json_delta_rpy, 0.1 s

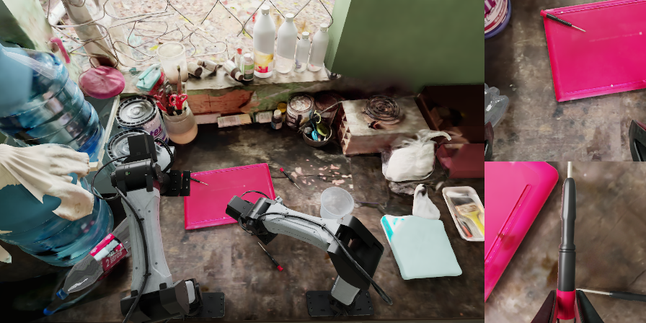R 223 -5 92, 28 -14 -95, -74 -66 -12, 13. L 273 271 310, 43 -1 -90, -2 -100 0, 98. Camera -115 49 984, 57 2 -82, -1 -100 -3

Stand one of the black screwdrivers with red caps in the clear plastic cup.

{"right": {"position": {"x": 2.1, "y": -9.0, "z": 15.2}, "rotation": {"roll": 3.8, "pitch": 0.4, "yaw": -1.1}, "grip": 0.00}}
